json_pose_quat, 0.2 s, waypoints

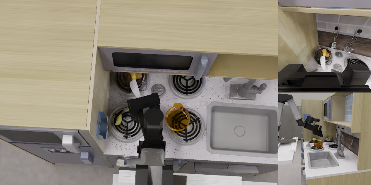R 431 47 81, 87 28 -41, 31 -95 2, 48. Camera 91 35 1475, 26 1 -97, 6 -100 0
{"arm": {"position": [0.431, 0.047, 0.081], "rotation": [0.078, -0.829, -0.139, -0.536], "gripper": 0.048}}

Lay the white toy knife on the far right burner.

{"arm": {"position": [0.428, 0.051, 0.069], "rotation": [0.087, -0.836, -0.143, -0.522], "gripper": 0.047}}
